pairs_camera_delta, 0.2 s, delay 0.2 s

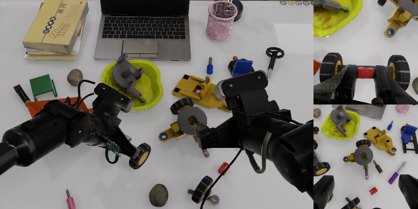R 129 31 586, -22 -12 97, 95 -27 18, 89. L -85 69 715, 29 18 94, 80 50 -34, 22. Camera 726, 0 -56 -83

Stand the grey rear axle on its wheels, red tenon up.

R: position x=+0 y=+0 z=+0 | L: position x=-2 y=-4 z=-5 rotation rx=+0.4 ry=+0.6 rz=+0.5 grip=-22
